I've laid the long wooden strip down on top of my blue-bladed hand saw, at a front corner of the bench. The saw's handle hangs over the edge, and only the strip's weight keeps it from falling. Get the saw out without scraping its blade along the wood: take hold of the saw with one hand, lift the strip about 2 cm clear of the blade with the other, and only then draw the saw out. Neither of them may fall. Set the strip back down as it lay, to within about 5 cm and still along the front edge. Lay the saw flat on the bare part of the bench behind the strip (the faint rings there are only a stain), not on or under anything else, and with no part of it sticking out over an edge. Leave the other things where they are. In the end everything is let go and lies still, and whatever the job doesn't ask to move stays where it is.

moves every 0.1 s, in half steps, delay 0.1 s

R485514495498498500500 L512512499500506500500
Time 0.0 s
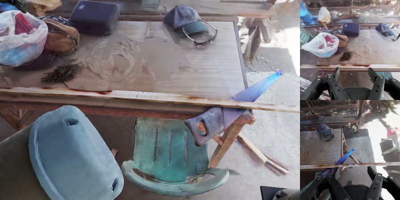C555 R624582360506588547599501486087 L399581386504588547599502488087

R467528491496496499500 L524524499502514498500
R439554483489492498495 L551548499503526495500
R423568479487490499495 L567562497505534495500
R410582474485486499491 L585578495505544495493
R407582472485486499495 L589582496505548495493
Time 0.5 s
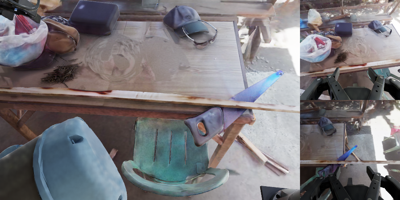C555 R613592357504591541600500491083 L408590386514587547596500472087

R405584473485486497492 L593586495505550493491
R406582474485488499500 L593588495505548493500
R408584474485488499493 L593588495505548493495
R408582474485488499500 L593588495505548493500
R405584473485486497493 L593588495505548493494
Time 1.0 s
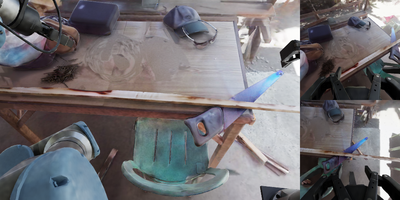C555 R592610351501595531600498501073 L429609385535585540579497439076

R406582474485486497500 L593588493505548493500
R406584474485488499493 L593588493505548493494
R406582474485488499500 L593588493505550493500
R405584473485488499493 L593590493505550493494
R407584472485486497500 L593590493505550493500
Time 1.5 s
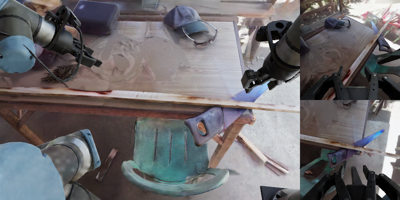C555 R571629345500598520599498511064 L449629383552581527550496413069

R407584472485488497493 L593590493504548491494
R405584473485486497500 L593588493504548491500
R405582473485488499493 L593588493505548493495
R408584474485486499500 L591588493505548493500
R410582474485488499493 L585582493505546493495
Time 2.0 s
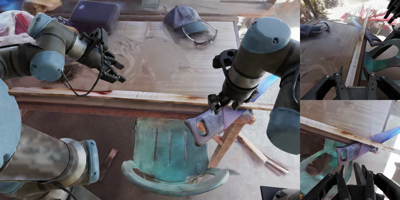C555 R550647339499600509598499522055 L470649382564577507514497401062

R412580475485488497500 L577574495505542493500
R432562479489490498495 L557554497503530495500
R449546485492492500500 L543540498502522498500
R474520494 L518516500502510500500
R489512496 L508506500
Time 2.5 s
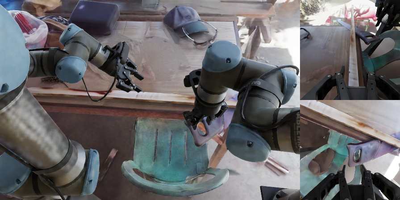C555 R534661335500600500596500529048 L484663381566574492488500401058

hold
hold
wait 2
R497518505 L514514499
R496534511500502500500 L526528496
R496560517 L543548492
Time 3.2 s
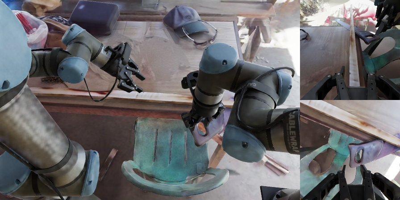C555 R533664335500600500595501530048 L485664381566575492487501401058

R497570521 L549554489498498498500
R498570517500502498500 L547554489
R500560510 L539548491
R501548504 L532540495
R502542502 L529536493
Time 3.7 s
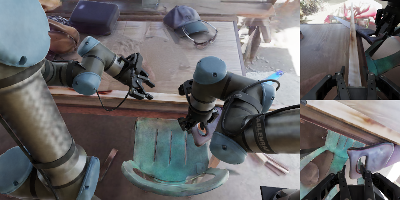C555 R532677338500600500596500528048 L494675380566574492488500401058

R502536502 L525532494
R502534500 L523530495
R502522500 L514520497
R502510500 L508508498
R502500500500500500460 L502500500500500500460
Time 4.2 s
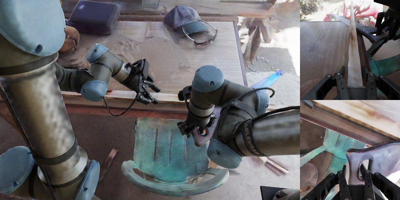C555 R532684338500600500596500528048 L499681379567574492488500401058

R502500500500500500460 L502500500500500500460
R502500500500500500460 L500500500500500500460
R500498500500500500466 L500498500500500500460
R500498500500500500466 L500500500500500500460
R500498500500500500466 L500500500500500500460
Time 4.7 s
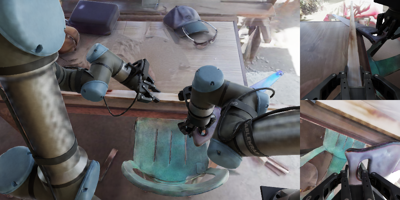C555 R532684338500600500596500528035 L499681379566574492488500401040

L500500500500500500460
hold
L502488500
L502478500
L502470502
L500472502
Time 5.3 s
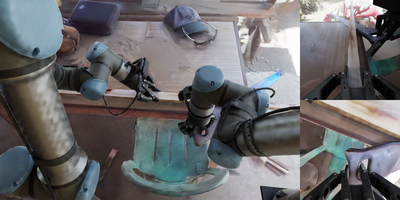C555 R532684338500600500596500528035 L499679378566574492488500401040

L500482502
L502490500
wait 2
R500496500
R500492500
R488492492500504500490
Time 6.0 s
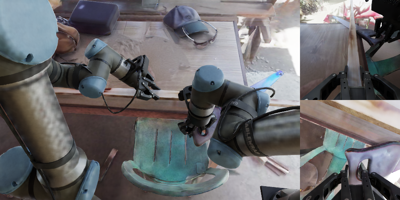C555 R532684338500600500596500528035 L499676378566574492488500401040

R474494483500508500490
R459496473500518500490
R454498468500524500490
R465500473500530500490
R476502483500532500490
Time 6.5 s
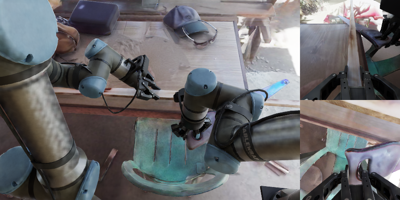C555 R525682334500600500599500517035 L499676378566574492488500401039

R486502491500534500490
R486502491500534500490
R488500491500532500490
R488502491500532500490
R488502492500530500490
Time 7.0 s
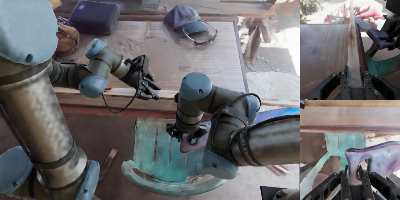C555 R522682331500600500600500491035 L499676378566574492488500401039

R488502492500528500490
R493500495500522500490
R495502495500516500490
R498502498500508500490
hold
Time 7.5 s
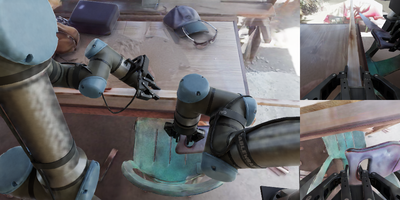C555 R520682330500600500596500474035 L499676378566574492488500401039

hold
hold
L498510500
L498520500
L500526500
L500524500
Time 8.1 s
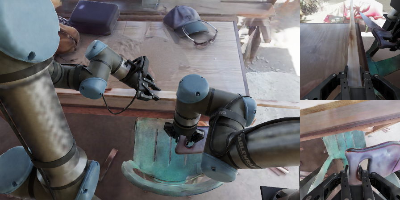C555 R520683330500600500596500473035 L499678378566574492488500401039

L500520500
L500516500
L500510500500500500518
L500504500500500500518
L500502500500500500518
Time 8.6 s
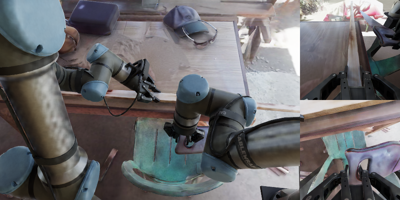C555 R520683330500600500596500473035 L499681379567574492488500401042

L498502498498500500512
L488486501
L478470503
R500480500 L455440508
R500458500 L439426510
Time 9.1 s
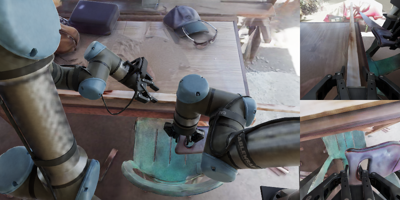C555 R520682330500600500596500473035 L497677379567574491488499401057

R495426505 L413418514502500502505
R490412510 L401424515502500502505
R465420543 L381436517500500502512
R444438570 L373444517500500500507
R419470601 L364450517500500500514
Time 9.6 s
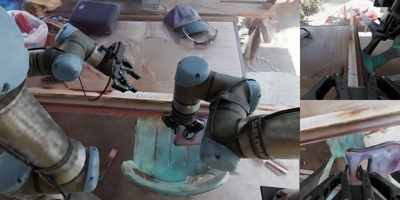C555 R517667334500600500596500473035 L477661381566574492488500401066

R414488608500502500490 L364452517500498500507
R408504616 L364452515500496502511
R410502615 L363454513500494502505
R410502615 L362456507500490502508
R410502615 L362458505498488502500
